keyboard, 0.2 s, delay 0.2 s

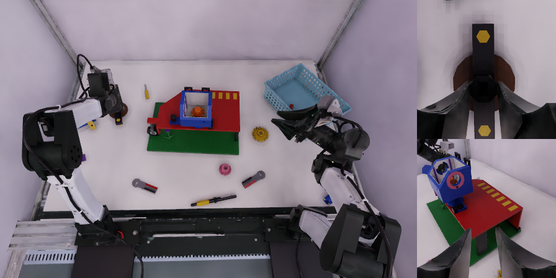R 218 584 383, -80 -12 59, 59 0 80, 29. L -374 791 568, -19 71 68, 97 1 26, 28. Camera 837, 1 88 47, 100 -1 0

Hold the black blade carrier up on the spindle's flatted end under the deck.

R> x1 L> r17 w2 x28
